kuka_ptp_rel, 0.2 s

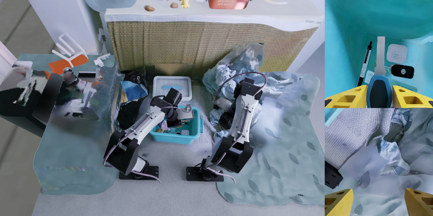R joints -23 81 83 -92 0 -68, 204 -257 219, 1 -1 -100, 71 -71 1, 54. L joints -32 78 60 -50 16 48, 237 -27 151, 17 -42 -89, -98 -15 -11, 24. Camera -188 47 994, 51 1 -86, 2 -100 0

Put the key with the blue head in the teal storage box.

R: GRIP(53.0)
L: PTP_REL {A1 0.19, A2 0.73, A3 -0.67, A4 1.29, A5 0.40, A6 2.21}
L: GRIP(20.1)
